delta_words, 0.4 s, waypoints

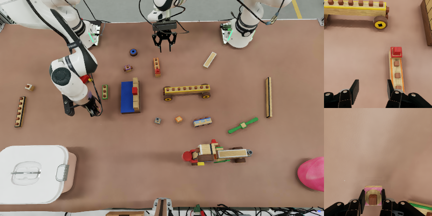R -385 878 320, -2 100 -1, -35 1 94, 31. L 3 817 675, 6 86 -50, -99 1 -11, 53. Camera 933, -2 94 35, 100 2 0

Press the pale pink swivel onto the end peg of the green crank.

R right 9 up 22 away 42 tipaway 1 ccw 30 tipright 1 close 30 L right 0 close 1
